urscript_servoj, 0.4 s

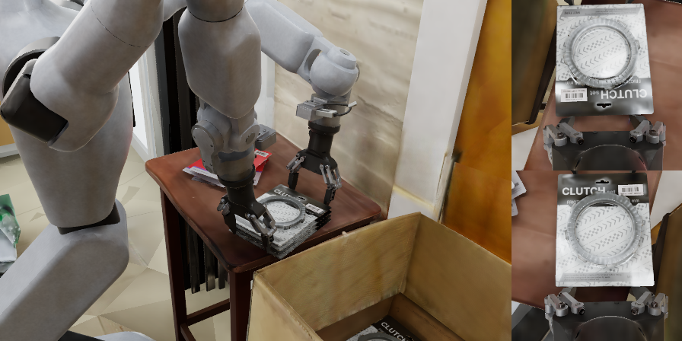R joints -100 -67 47 136 143 -10 14, 307 -142 12, 18 12 -98, 55 -84 0, 89. L joints 140 77 -93 -75 -29 -5 68, 465 -42 12, -19 -13 -97, -55 84 0, 89. Camera 98 -925 651, 23 83 -50, 96 -26 1
servoj([-1.7525, -1.1697, 0.8164, 2.3686, 2.4975, -0.1819, 0.2511]) # right
rq_move(2) # right
servoj([2.4496, 1.3422, -1.6153, -1.3016, -0.5015, -0.0834, 1.1842]) # left
rq_move(3) # left

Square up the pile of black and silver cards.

servoj([-1.7555, -1.1721, 0.8197, 2.3613, 2.4998, -0.1838, 0.2497]) # right
rq_move(0) # right
servoj([2.4498, 1.3428, -1.6111, -1.2935, -0.4999, -0.0846, 1.1869]) # left
rq_move(1) # left
